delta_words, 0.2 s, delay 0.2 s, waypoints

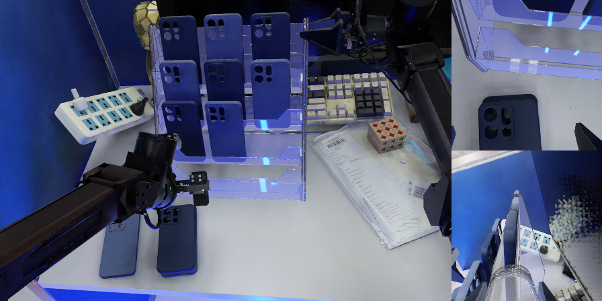R 95 464 694, -99 -5 15, 13 30 94, 41. L -183 654 486, 4 82 58, 100 -4 -2, 87. Camera 766, -9 74 66, 99 12 0

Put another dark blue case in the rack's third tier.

R right 0 tipaway 0 close 15 L left 6 down 28 near 24 tipnear 19 ccw 3 tipleft 1 open 1
